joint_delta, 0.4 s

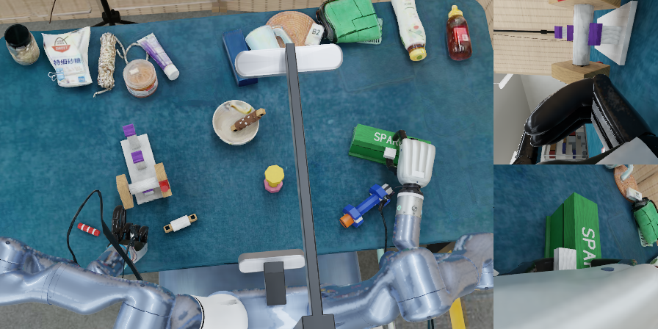R joints 14 -104 13 -74 -70 91 -21, 398 -332 78, 64 35 -69, 77 -31 55, 38, tips -7 93 120, -23 121 145, -25 79 89, -39 79 74, -58 82 68. L joints -26 -65 0 -119 26 39 -123, 302 332 64, 98 21 -3, -2 -5 -100, 32, tips 4 94 123, 24 120 144, 24 77 86, 39 75 74, 56 75 66. Camera -133 70 1474, 35 -3 -94, -8 -100 0

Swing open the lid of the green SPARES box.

R542673611200767389333507t500500500i500500500m500500500 L500500500500500500500507t500500499i500499500m500500500
